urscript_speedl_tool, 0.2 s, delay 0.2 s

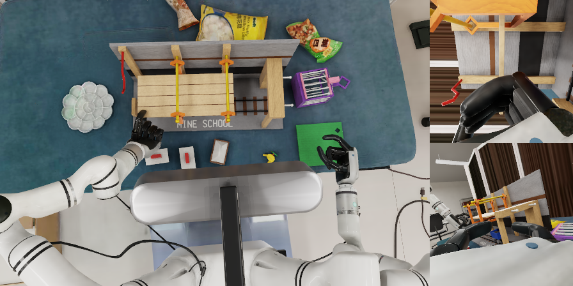R 304 965 147, -76 -26 59, 54 26 80, 29, tips 1 99 119, -13 126 147, -18 70 92, -34 75 80, -51 77 69. L -205 969 244, -3 0 100, 1 100 0, 5, tips -3 102 110, 16 111 142, 20 69 88, 37 74 78, 53 78 69. Camera 1127, 0 99 15, 100 0 0

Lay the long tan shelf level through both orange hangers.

speedl(in_tool([0.000, 0.000, 0.000, 0.00, 0.00, 0.00]), a=5) # right
rq_move(173) # right
set_thumb([0.000, 0.000, 0.000]) # right
set_index([0.000, 0.000, 0.000]) # right
set_middle([0.000, 0.000, 0.000]) # right
set_ring([0.000, 0.000, 0.000]) # right
set_little([0.000, 0.000, 0.000]) # right
speedl(in_tool([0.062, 0.005, -0.002, 0.00, -0.01, 0.00]), a=5) # left
rq_move(255) # left
set_thumb([0.000, 0.000, 0.000]) # left
set_index([0.000, 0.000, 0.000]) # left
set_middle([0.000, 0.000, 0.000]) # left
set_ring([0.000, 0.000, 0.000]) # left
set_little([0.000, 0.000, 0.000]) # left
